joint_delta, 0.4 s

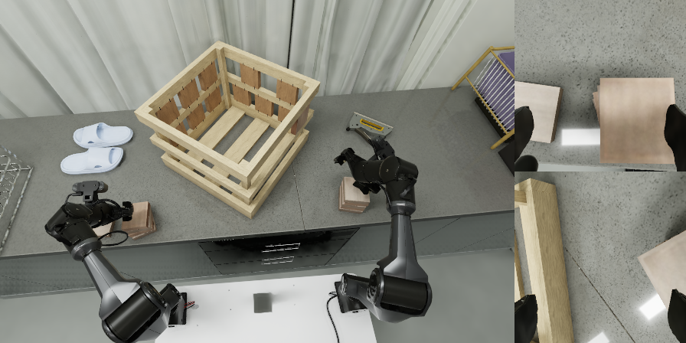R joints -17 72 -73 24 68 31, 313 -289 168, 53 22 -82, -59 -61 -54, 90. L joints 40 71 -66 -20 66 41, 257 423 136, 51 4 -86, 1 -100 -4, 91. Camera -88 1 882, 51 -2 -86, -7 -100 -2

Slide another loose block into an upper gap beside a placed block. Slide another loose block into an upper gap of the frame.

R542450575286483265500 L408483528559507364499
